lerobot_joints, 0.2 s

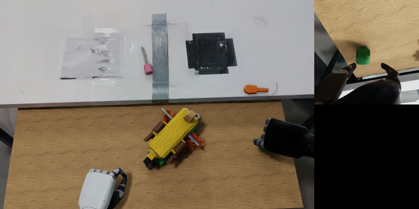R joints -59 -66 91 10 -57 -18 -29, 427 -306 32, 34 -4 -94, 18 98 2, 53, tips 0 95 172, 1 164 187, -13 98 116, -31 103 119, -51 105 116. L joints 13 12 -22 -17 66 5 10, 330 74 -9, 49 -71 -51, 77 7 64, 0, tips 37 100 170, 37 123 179, 37 94 119, 53 96 115, 70 102 112. Camera 126 -17 905, 42 2 -91, 4 -100 0
{"right_j1.pos": -59.4, "right_j2.pos": -66.0, "right_j3.pos": 91.2, "right_j4.pos": 9.5, "right_j5.pos": -57.2, "right_j6.pos": -17.6, "right_j7.pos": -28.9, "right_grip.pos": 60, "right_thumb_x.pos": 0.2, "right_thumb_y.pos": 94.9, "right_thumb_z.pos": 172.1, "right_index_x.pos": 1.2, "right_index_y.pos": 164.0, "right_index_z.pos": 187.2, "right_middle_x.pos": -13.1, "right_middle_y.pos": 97.9, "right_middle_z.pos": 116.4, "right_ring_x.pos": -30.8, "right_ring_y.pos": 102.8, "right_ring_z.pos": 119.0, "right_little_x.pos": -51.4, "right_little_y.pos": 104.5, "right_little_z.pos": 115.5, "left_j1.pos": 13.2, "left_j2.pos": 11.8, "left_j3.pos": -21.6, "left_j4.pos": -16.6, "left_j5.pos": 66.3, "left_j6.pos": 5.0, "left_j7.pos": 9.6, "left_grip.pos": 0, "left_thumb_x.pos": 36.9, "left_thumb_y.pos": 99.9, "left_thumb_z.pos": 169.8, "left_index_x.pos": 36.8, "left_index_y.pos": 122.8, "left_index_z.pos": 178.9, "left_middle_x.pos": 37.2, "left_middle_y.pos": 94.0, "left_middle_z.pos": 118.8, "left_ring_x.pos": 53.3, "left_ring_y.pos": 96.2, "left_ring_z.pos": 114.9, "left_little_x.pos": 70.4, "left_little_y.pos": 102.2, "left_little_z.pos": 111.5}

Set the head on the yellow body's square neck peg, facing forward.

{"right_j1.pos": -62.1, "right_j2.pos": -65.4, "right_j3.pos": 95.2, "right_j4.pos": 11.4, "right_j5.pos": -54.3, "right_j6.pos": -17.1, "right_j7.pos": -28.8, "right_grip.pos": 66, "right_thumb_x.pos": 0.2, "right_thumb_y.pos": 94.8, "right_thumb_z.pos": 172.1, "right_index_x.pos": 1.2, "right_index_y.pos": 163.3, "right_index_z.pos": 187.3, "right_middle_x.pos": -13.1, "right_middle_y.pos": 97.9, "right_middle_z.pos": 116.4, "right_ring_x.pos": -30.8, "right_ring_y.pos": 102.8, "right_ring_z.pos": 119.0, "right_little_x.pos": -51.4, "right_little_y.pos": 104.5, "right_little_z.pos": 115.5, "left_j1.pos": 13.2, "left_j2.pos": 11.8, "left_j3.pos": -21.6, "left_j4.pos": -16.6, "left_j5.pos": 66.3, "left_j6.pos": 5.0, "left_j7.pos": 9.6, "left_grip.pos": 0, "left_thumb_x.pos": 36.9, "left_thumb_y.pos": 99.5, "left_thumb_z.pos": 170.0, "left_index_x.pos": 36.7, "left_index_y.pos": 122.3, "left_index_z.pos": 178.6, "left_middle_x.pos": 37.2, "left_middle_y.pos": 94.0, "left_middle_z.pos": 118.8, "left_ring_x.pos": 53.3, "left_ring_y.pos": 96.3, "left_ring_z.pos": 114.8, "left_little_x.pos": 70.4, "left_little_y.pos": 102.2, "left_little_z.pos": 111.4}
